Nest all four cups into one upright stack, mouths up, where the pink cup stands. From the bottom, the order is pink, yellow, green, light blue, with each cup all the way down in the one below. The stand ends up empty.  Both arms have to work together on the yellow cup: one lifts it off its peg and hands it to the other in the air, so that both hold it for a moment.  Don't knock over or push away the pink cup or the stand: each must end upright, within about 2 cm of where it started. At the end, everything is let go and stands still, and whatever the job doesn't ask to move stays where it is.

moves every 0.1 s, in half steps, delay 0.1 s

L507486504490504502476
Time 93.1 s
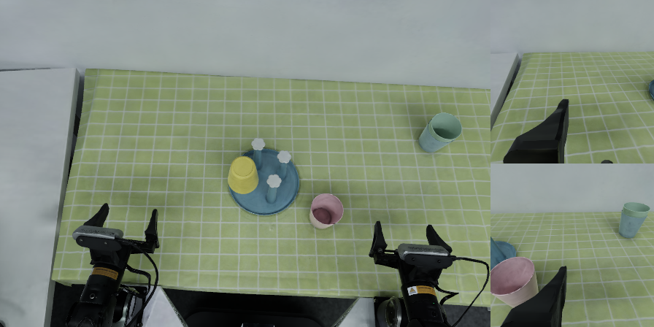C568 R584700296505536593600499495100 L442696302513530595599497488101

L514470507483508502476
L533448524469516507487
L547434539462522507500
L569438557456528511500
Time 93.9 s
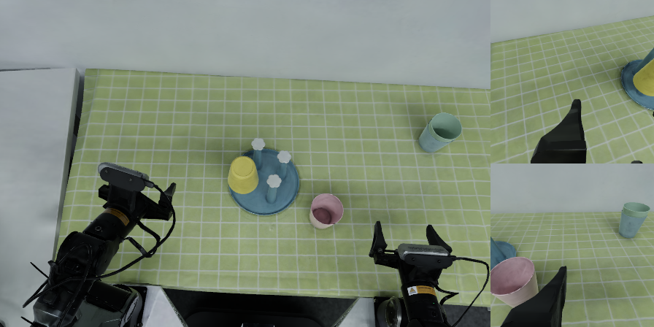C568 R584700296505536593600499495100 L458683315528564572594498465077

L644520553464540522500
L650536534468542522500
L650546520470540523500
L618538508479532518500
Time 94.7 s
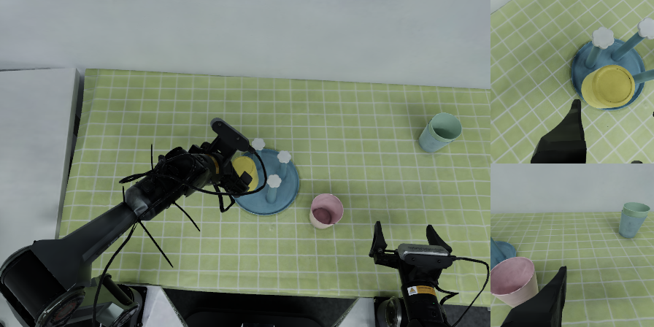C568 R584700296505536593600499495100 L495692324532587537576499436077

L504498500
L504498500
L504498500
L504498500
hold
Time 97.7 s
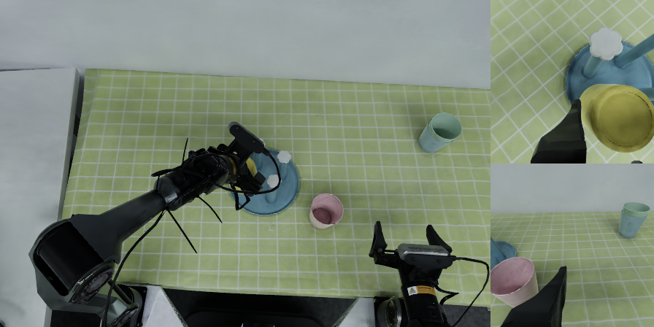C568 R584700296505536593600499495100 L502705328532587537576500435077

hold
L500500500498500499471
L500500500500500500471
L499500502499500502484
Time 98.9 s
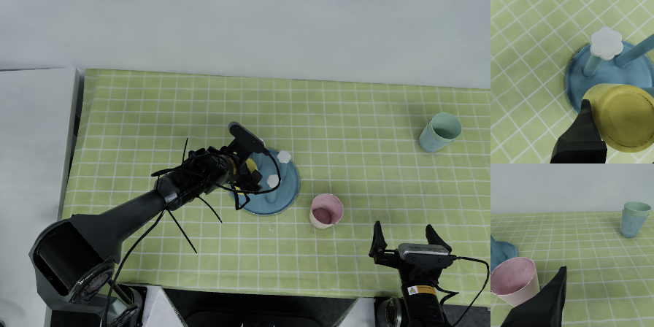C568 R583698296502538593600503496100 L502703328531588536576500435061

R456438520478494547500 L502374501
R448434529474494554500 L502356501500500496490
R443434535472494558500 L501352498497498494490
R439440543472494558500 L501380503483486477490
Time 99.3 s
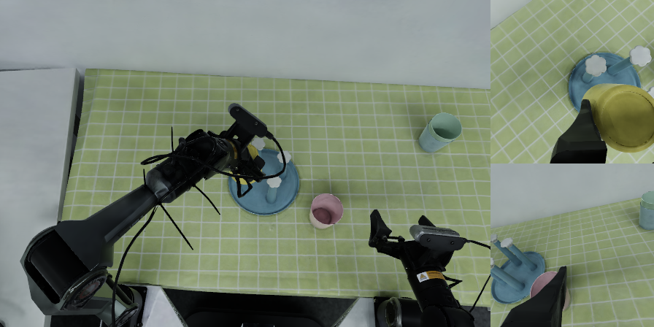C568 R576687300488548587596529497100 L503683330532587536576499435061

R437444546472494558500 L503408511468474463490
R436450552472494558500 L506442519460464452490
R433452555470494557500 L511466522456462447490
R431454558470494557500 L515480524455462444490
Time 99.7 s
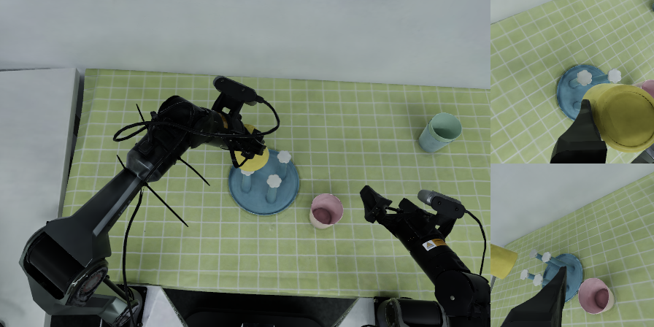C568 R567679307471554579584554494100 L503671333544585529582476449061

R431456558470494557500 L516482525456462443490
R430460560470494557500 L518478525456460443490
R427460561469492558500 L517478527456460443490
R426462563469494558500 L516482529456458443490
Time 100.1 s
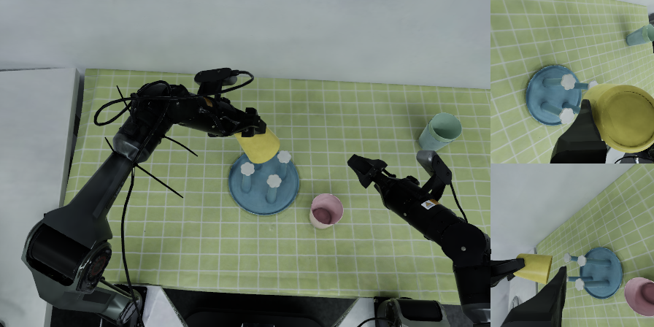C568 R555671318451554568561577483100 L505668338564574521577438482061

R425464565467494557500 L515482531456458443490
R427468566468494556500 L515482531456458443490
R427470566468494556500 L515480533457458444490
R427470566468494556500 L514480534457458444490
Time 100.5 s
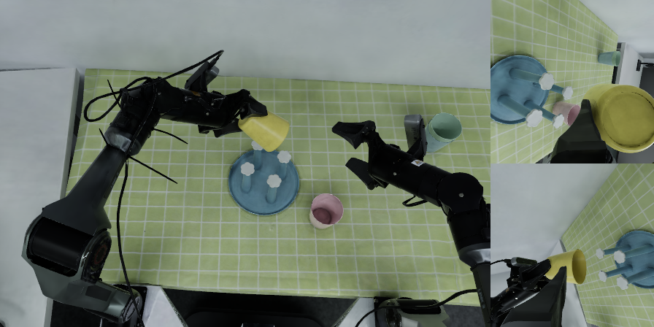C568 R543666330434547558536588469100 L506666344579557522555418516061

R429470566467494557500 L513478536457458444490
R430474565466494557500 L511478535456458443490
R432476564466494557500 L509478534456458443490
R446480551474496545500 L507482529466468453490
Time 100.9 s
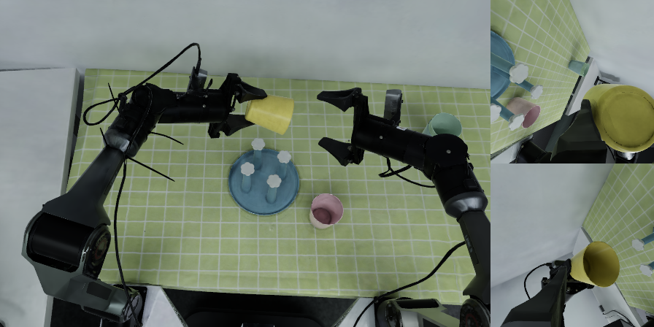C568 R534663341422537551512588455100 L507664349586541530527413542061

R461484536482496534500 L504484522474476464490
R475488516490496519500 L502488513486486479490
R486492504494496511500 L502492505492494489490
R492494498499496506500 L502494501497498494490
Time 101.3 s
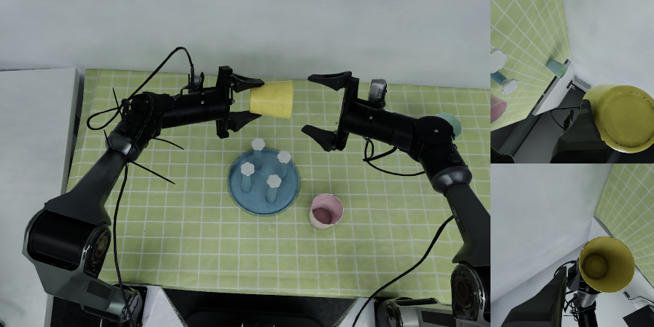C568 R529661347417529548498584446100 L508662353588530538505417555061

R493494496 L503494499
R493496496 L503494499
R493498496 L501496498
R495498497
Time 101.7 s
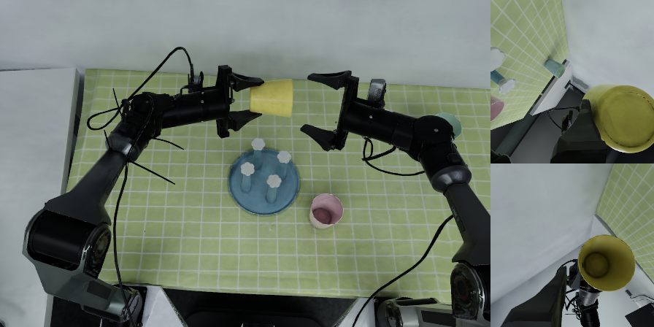C568 R528661347416528547497584446100 L508662353588529538503417556061

hold
hold
hold
hold
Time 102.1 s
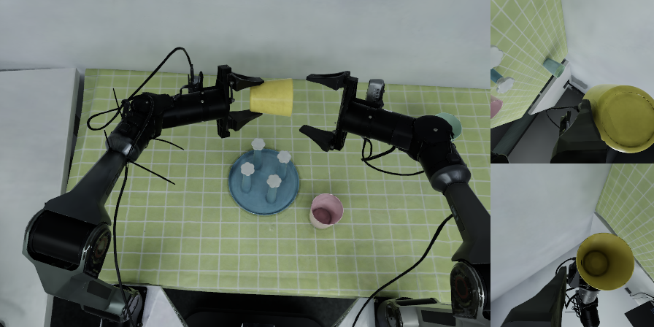C568 R528661347416527546497584446100 L508662353588529538503417556061

R486502509
R475504516
R473506522
R481506524
R486506522499506497500
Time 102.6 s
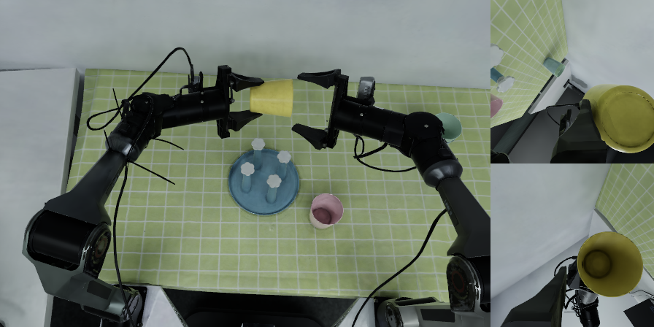C568 R523661348414527544498584445100 L508662353588529537503418557061

R490506519501506498500
R490504519
R492506519
R492504519
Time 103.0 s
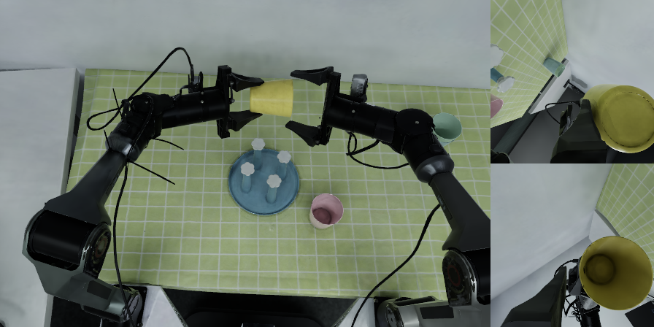C568 R520662350415527545498584445100 L508662353588529537503417556061

R494504515
R498502512
R503502511
R506500510
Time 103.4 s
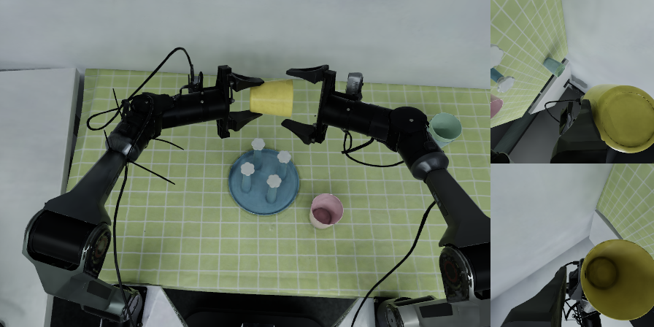C568 R519662351415527545498584445100 L508662353588529537503417556061

R507500508
R505500507
R505502507
R505502507
R503500504
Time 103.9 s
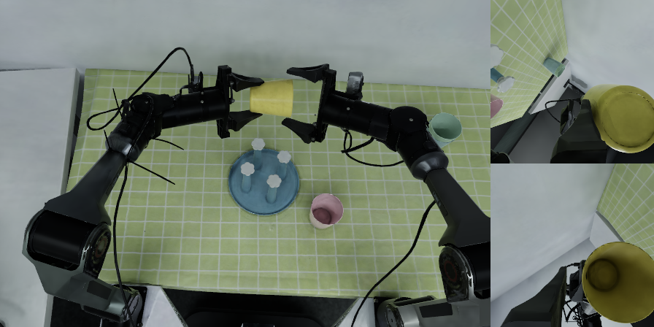C568 R519662352416527546497584446100 L508662353588529537503417556061

hold
hold
hold
hold
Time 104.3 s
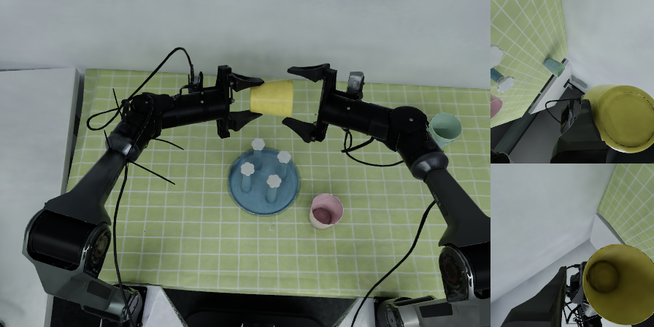C568 R519663352416527547497584446100 L508662353588529537503417556061

R500500500500500500461
R500500500500500500461
R500500500500500500476
R500498500500500500488
